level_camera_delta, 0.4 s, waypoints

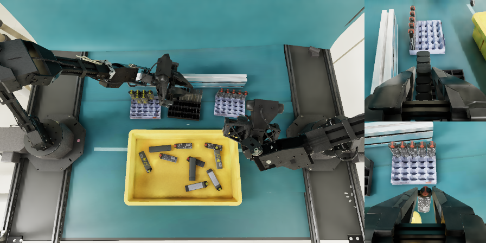R 211 662 213, 8 69 72, 99 1 -12, 19. L 34 714 330, 92 39 -10, -12 2 -99, 22. Camera 806, 1 96 29, 100 -1 0

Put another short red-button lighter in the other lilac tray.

R514502532518496496485 L499500501500500500510
